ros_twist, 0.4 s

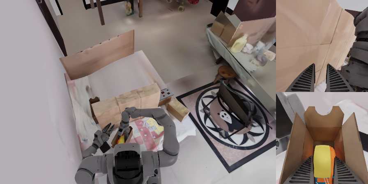R 320 86 114, -36 20 -91, 49 87 0, 58. L 419 168 241, 82 -51 -26, -45 -86 24, 33. Camera -174 -43 1602, 57 -3 -82, -7 -100 -1

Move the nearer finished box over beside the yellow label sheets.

right_twist: {linear: {x: -0.001, y: -0.001, z: 0.057}, angular: {x: 0.01, y: 0.00, z: 0.00}}
right_gripper: {position: 0.058}
left_twist: {linear: {x: 0.000, y: 0.000, z: 0.000}, angular: {x: 0.00, y: 0.00, z: 0.00}}
left_gripper: {position: 0.035}
